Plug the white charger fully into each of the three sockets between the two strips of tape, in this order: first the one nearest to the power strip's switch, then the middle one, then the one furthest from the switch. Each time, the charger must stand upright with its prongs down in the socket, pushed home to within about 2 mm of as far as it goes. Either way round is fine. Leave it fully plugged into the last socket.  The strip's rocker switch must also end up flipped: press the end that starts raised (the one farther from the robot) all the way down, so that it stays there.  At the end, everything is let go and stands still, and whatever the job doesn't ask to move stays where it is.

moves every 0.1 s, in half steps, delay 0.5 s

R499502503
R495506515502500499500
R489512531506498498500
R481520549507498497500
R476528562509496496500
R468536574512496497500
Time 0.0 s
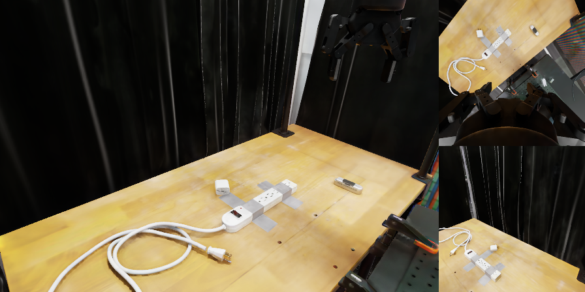C527 R563531376499600497600501499085

R461544583516496496500
R455552590517496495500
R448564595517496495500
R442572595520494496500
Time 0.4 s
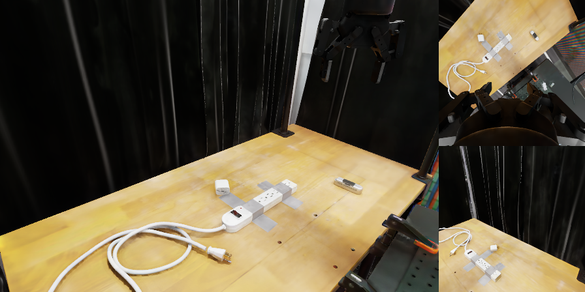C527 R561533383500600501600500500085

R435580594520494496500
R432586591522494495500
R429592584523496497500
R426596576525496498500
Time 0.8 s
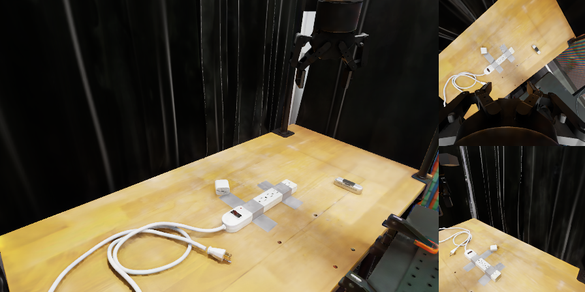C527 R553541398503599511600497502085

R424602566525496498500
R423606556523496499500
R427608543524496501500
R431606533525498503500
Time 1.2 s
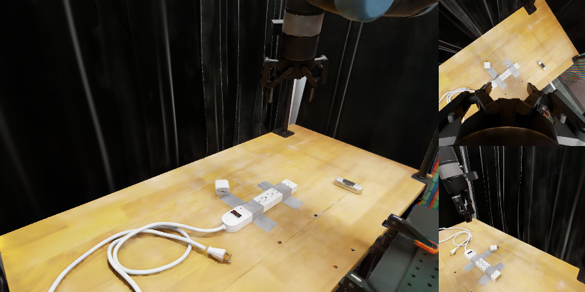C527 R540556418504596527600494505085

R437606520523498503500
R443606509520498502500
R449602497520498502500
R455596491520498502500
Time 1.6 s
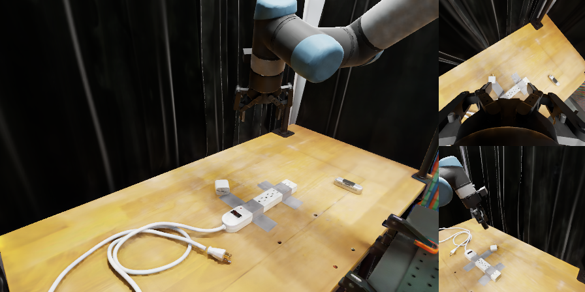C527 R526574430503590543600494507085

R463588483519500505500
R469582478517500504500
R477574475515500505500
R483566475512498504500
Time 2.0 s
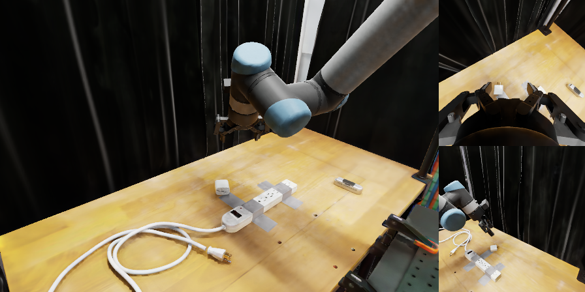C527 R515592434500583556600495507085

R488554477510500504500
R493544477508500503500
R496534480505500502500
R498524486
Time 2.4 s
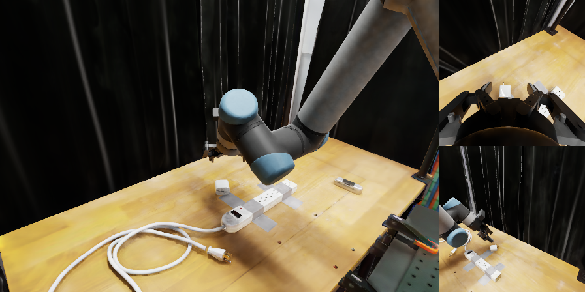C527 R508606431497575566600498507085

R502514490
R504508494
R503506497
R503506497
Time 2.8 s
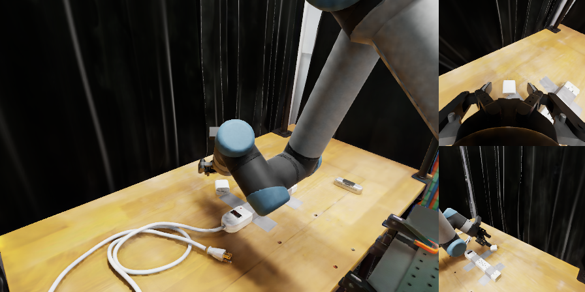C527 R506613428495571570600500507085

R503506497
R503504497
hold
hold
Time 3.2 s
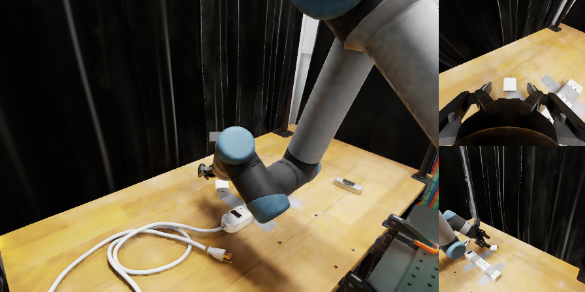C527 R506615427495571570600500507085

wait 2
R498506501500500500477
R496512502500500500477
R495518504500498500477
R494518507502498499492
R495518509
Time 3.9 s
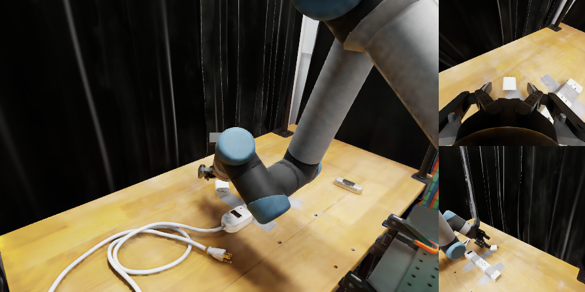C527 R506615427495571570600500507085

R497512508
R497510508
R498508510
R498510512
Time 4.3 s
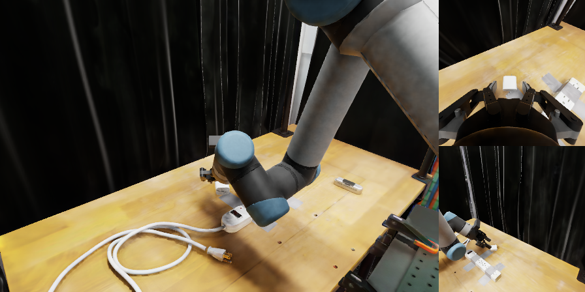C527 R506618427495571570600500508062

R498510512
R498508510
R498506510
R499506509
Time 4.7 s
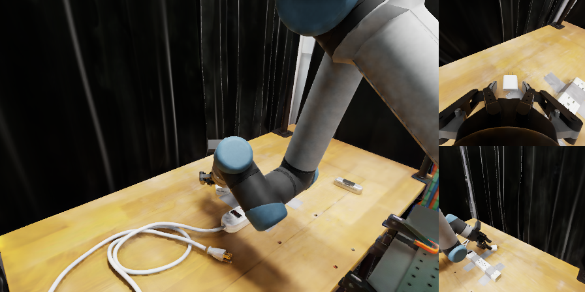C527 R505621428495571570600499508062

R499506509
R499504507
R499504507501500502489
R499504509501500502489
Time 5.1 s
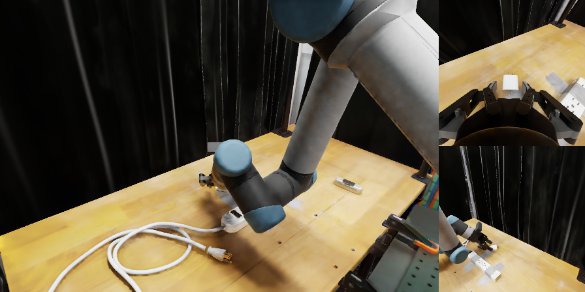C527 R505622429495571570600499508062

R499504509501500502490
R499502507
R499502507
R499502507
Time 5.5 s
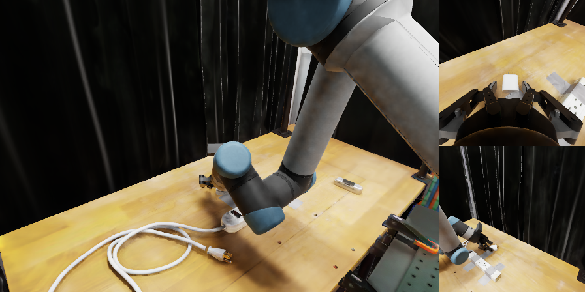C527 R505624429495571570600499508062

R497502508
R499502507
R499502507
R499504507
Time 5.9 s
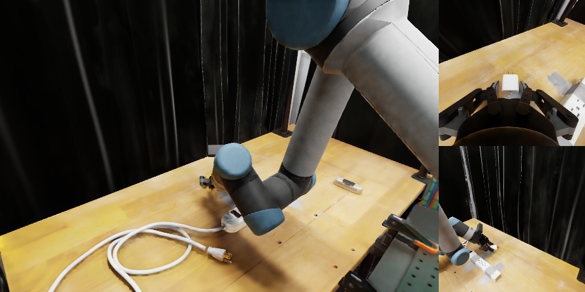C527 R505625430495571570600499508051

R499504507
R499502507
R499500507
R499500507
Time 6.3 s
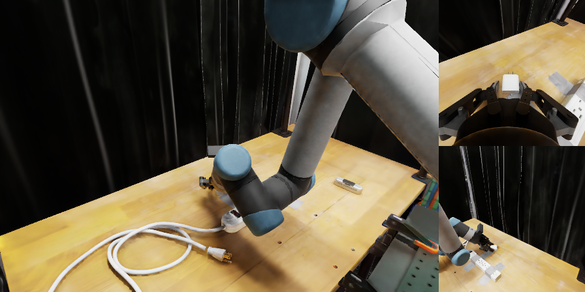C527 R505626430494571571600499508051

R500500506
R500498504500500500474
R500496504500500500474
R499496503500500500474
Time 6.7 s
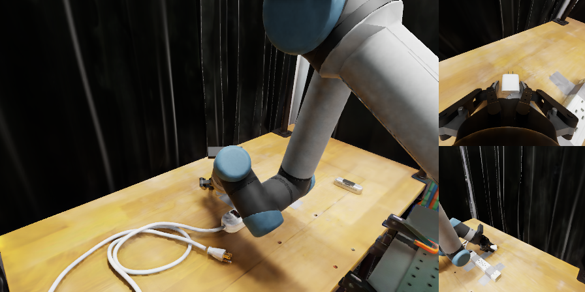C527 R505627430494571571600499508051

R499496503501500502486
R499496503501500502485
R499496503500500500485
hold
hold
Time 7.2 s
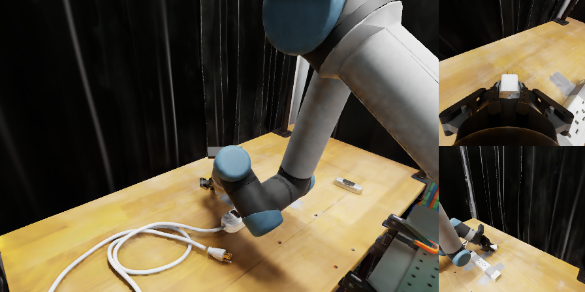C527 R505627431495571570600499508040

hold
hold
hold
R501488497498500501490
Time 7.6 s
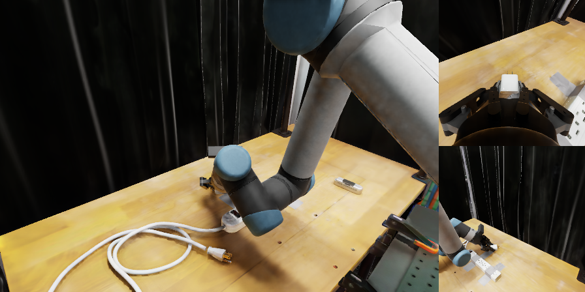C527 R505627431495571570600499508040

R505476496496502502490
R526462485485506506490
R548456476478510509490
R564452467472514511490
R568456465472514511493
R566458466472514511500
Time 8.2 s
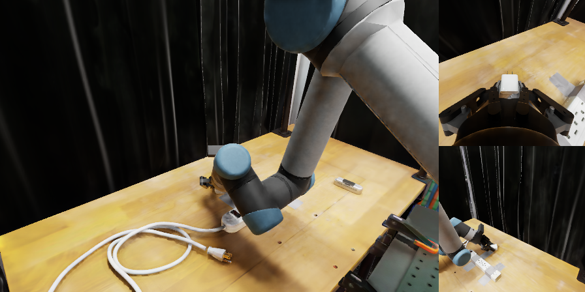C527 R505624431494571570600500508040

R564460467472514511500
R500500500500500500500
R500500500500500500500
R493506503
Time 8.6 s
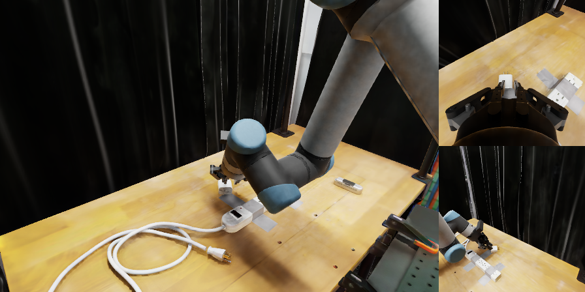C527 R514616426494581559600507500025

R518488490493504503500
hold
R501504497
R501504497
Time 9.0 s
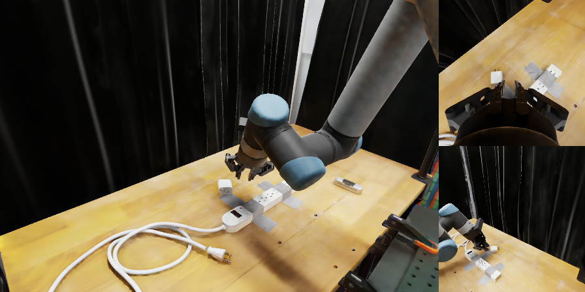C527 R518614424493583555600510498025

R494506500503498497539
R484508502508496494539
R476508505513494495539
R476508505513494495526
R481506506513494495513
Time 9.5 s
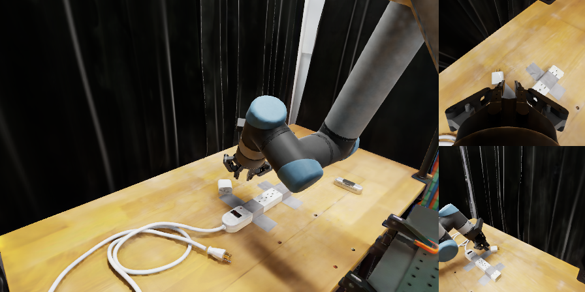C527 R520611423493585552599511496025

R483506505512494493500
R486506504509496496500
R486506502507496497500
R487506501507496497500
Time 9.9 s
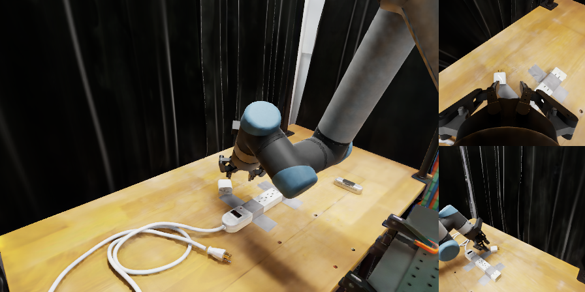C527 R517612424494582558600508499063

R486506504507496495500
R488508503507498495500
R488506503507498497500
R490506502507496497500
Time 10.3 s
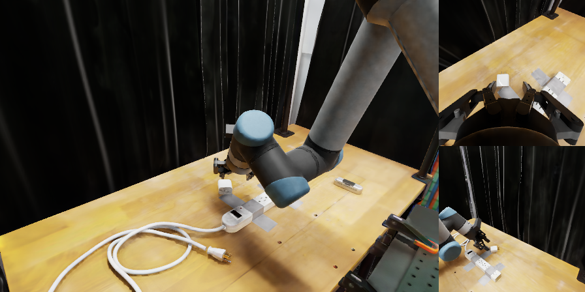C527 R514613425494578562600506502064

R490506502506496498500
R492506501
R494506500504498498500
R496504500
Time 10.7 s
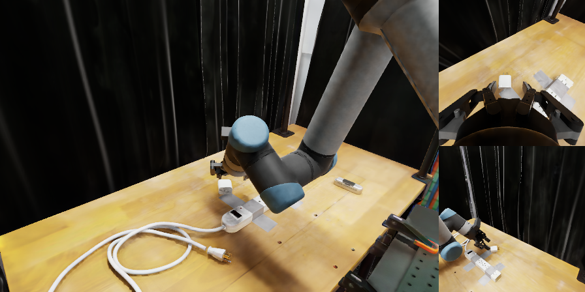C527 R512614426495575566600503504064

R494506500
R494504500
R494506500501500497500
R496506500
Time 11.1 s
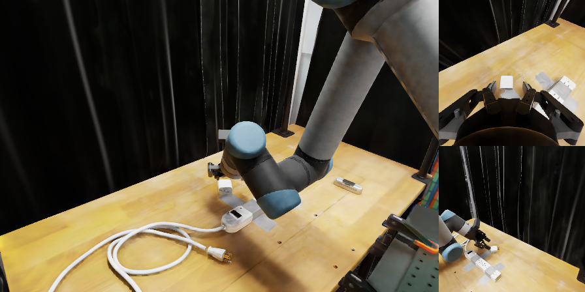C527 R511614426494573568600502506064

R494506500503498497500
R494506500
R494506500
R494506500
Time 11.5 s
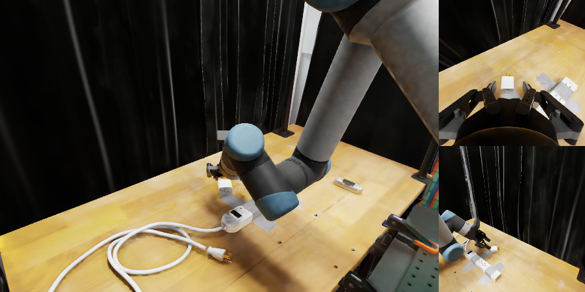C527 R510614426494573569600502506064

R496506500
R496506500502500499500
R496506500
R496504500
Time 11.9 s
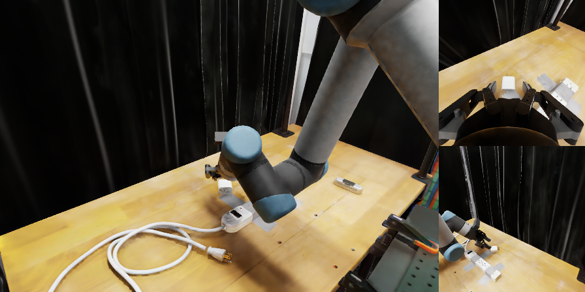C527 R509615427495572570600500507064

hold
hold
hold
hold
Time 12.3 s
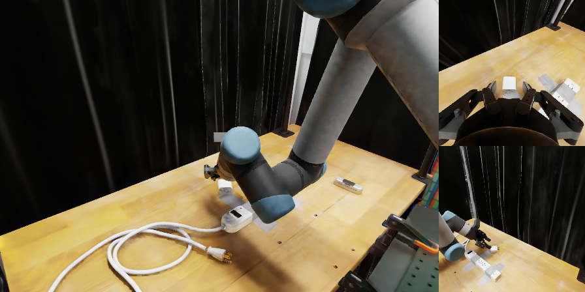C527 R508615427495571570600500507064

R501508502
R500514504
R501520508
R499520509
R500520511
R501512508
R501512508500502500500
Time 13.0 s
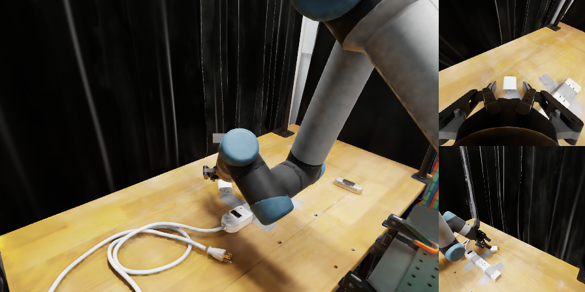C527 R508616427495571570600500507064

R501512508
R501516508
R500514506
R500510506
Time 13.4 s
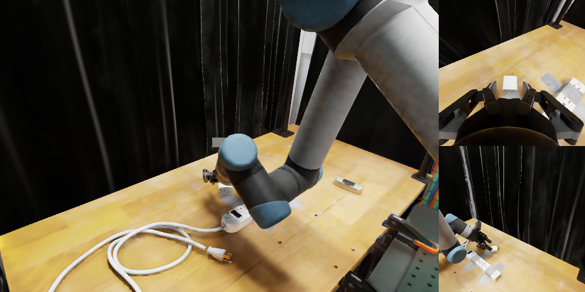C527 R508620428495571570600500507064

R501510508
R503510507
R502510506
R502506506
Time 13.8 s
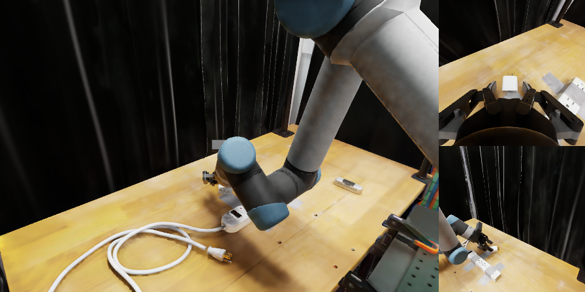C527 R508622429496571570600500506064

R502506506500500500487
R500506506500500500487
R500508504500500500487
R500506504
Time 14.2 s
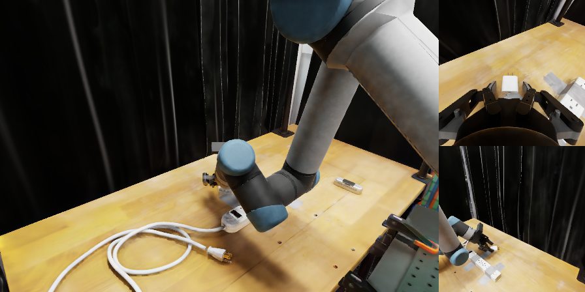C527 R508624430496571570600500506064

R502506504
R502506506
R502506506
R502506506
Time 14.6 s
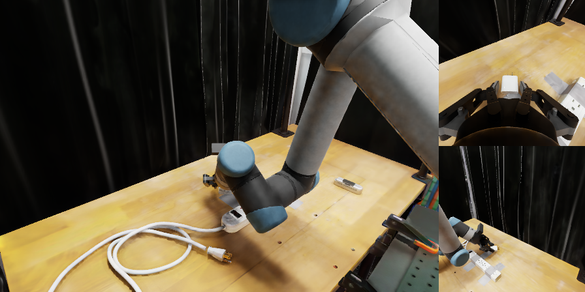C527 R508624431496571570600500506051

R502506504
R502506504
R502504504
R502504506
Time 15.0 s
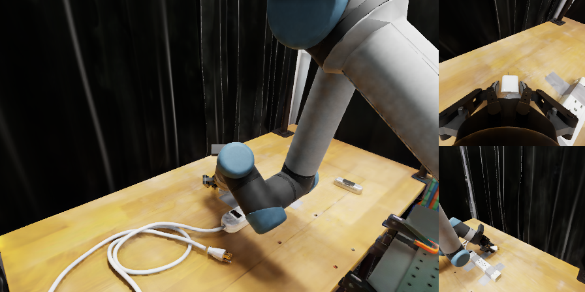C527 R508626431496571570600500506051

R502504506
R502504504
hold
R501500502500500500474
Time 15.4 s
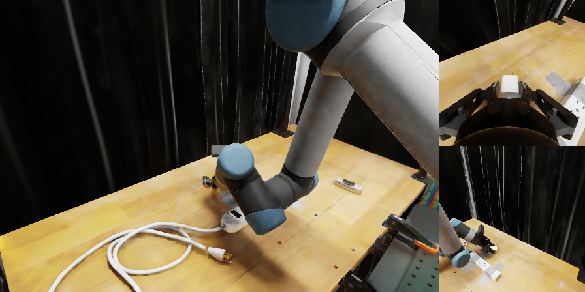C527 R508626431496571570600500506051

R501498502500500500474
R501498502500500500475
R501500502500500500486
R501500502500500500485
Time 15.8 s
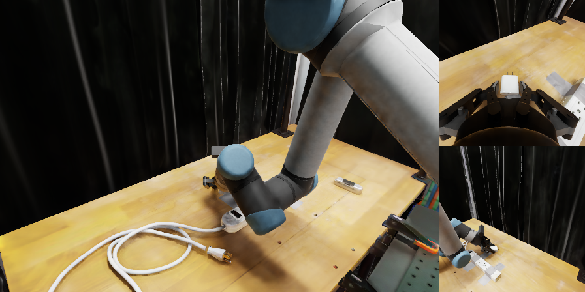C527 R508627432496571570600500506051

R500498500500500500485
hold
R504486498498502501490
R507474495494502502490
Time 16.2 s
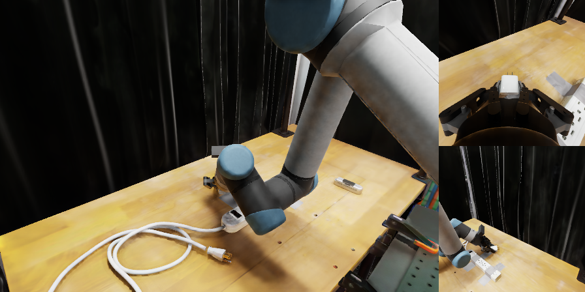C527 R508627432496571570600500506040

R530458483485508506490
R549452471476512510490
R565446462470516512490
R566446460469514513490
R561452464470514512490
R552460470470514512490
R536472477469516513490
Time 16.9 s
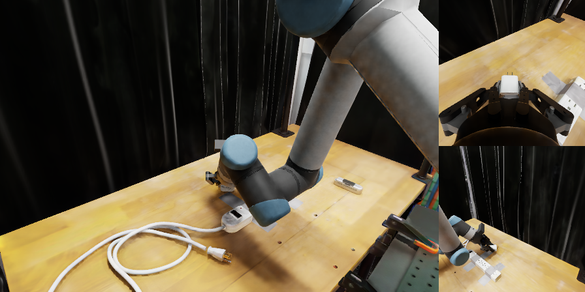C527 R512621429496576564600503502040

R526480480465516515490
R522488484463518515490
R522492486465518515490
R516494491476512510490
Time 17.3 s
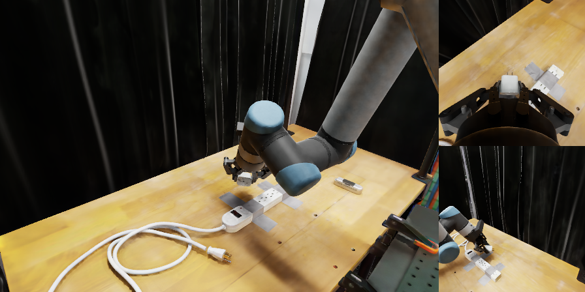C527 R523613423495587549599510492040

R511498491480510508490
R511502491480510508490
R514504492476514510490
R512504493477512512490
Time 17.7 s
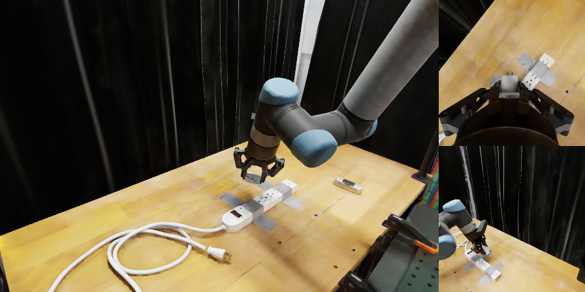C527 R528610420491595528596516478040

R508502494477512512490
R508502494478512509490
R506500498483508507490
R506500498478510509490
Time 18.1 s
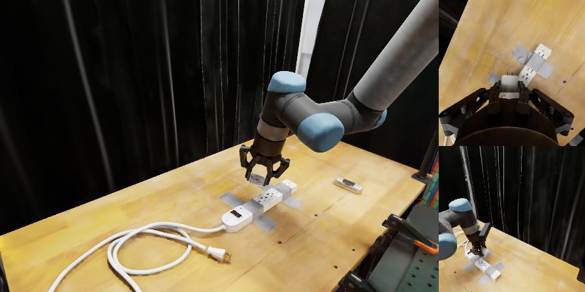C527 R530611418487598515594517470040

R503498497470514512490
R505498496463520515490
R505500496463520515490
R504502498476512510490
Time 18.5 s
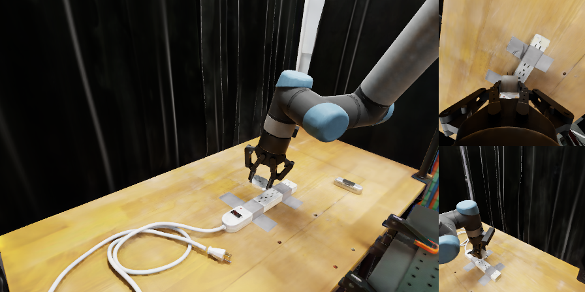C527 R532612416482598503590518461040

R502502499478510509490
R503504497476510510490
R503502497474512511490
R503502497475512508490
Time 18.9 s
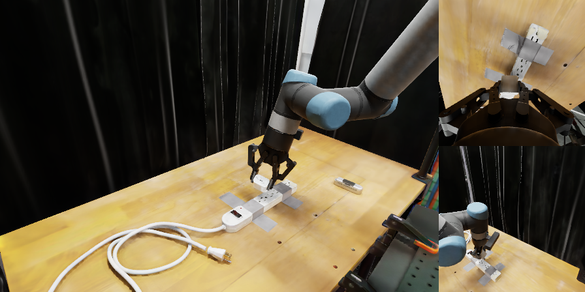C527 R533612415473595485584516448040

R503502497477512507490
R503504497474512511490
R501502497483508507490
R501502497483508507490
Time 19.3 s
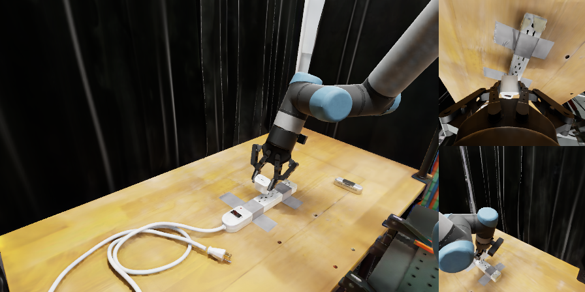C527 R533613415465590473579513440040

R503502497481508506490
R503502497474512511490
R503502497478510509490
R503502497483508507490
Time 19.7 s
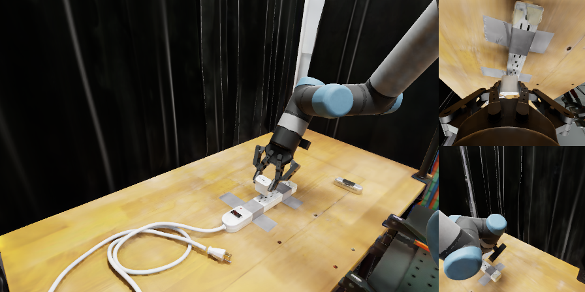C527 R534613414459584464575509434040

R504504498487506505490
R504504498487506505490
R504504498491504504490
hold
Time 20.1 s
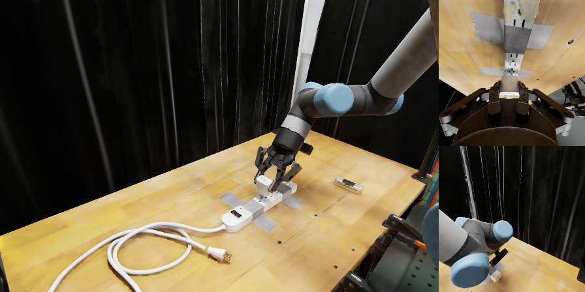C527 R534613413452576456570503429040

hold
hold
hold
R499502498
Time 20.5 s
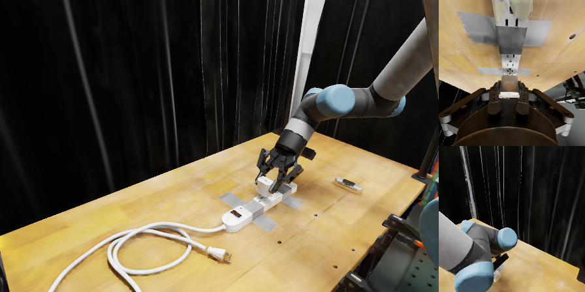C527 R535613413448570452567499426040

R497502497
R497502499
R499504498
R499504498
R499504498
R499504498
R499504498
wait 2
R499502498
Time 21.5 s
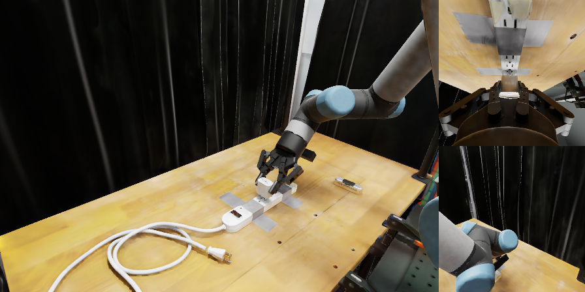C527 R535614413448570452567499426040

R499504498
R499504498
hold
R499502498
